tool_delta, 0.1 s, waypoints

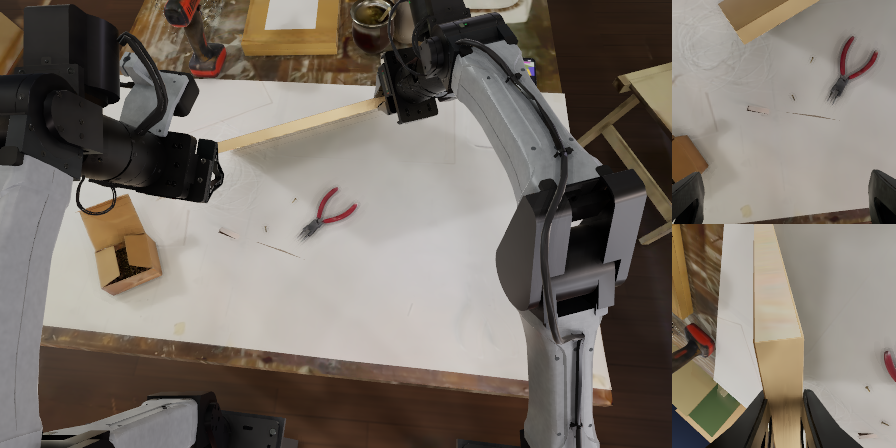R 41 543 509, -42 80 43, 23 55 -80, 17. L -214 432 306, 11 89 44, 97 0 -22, 82. Camera 721, -6 88 46, 100 7 0

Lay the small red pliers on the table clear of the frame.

R500500500501499500496 L496517537501498501495
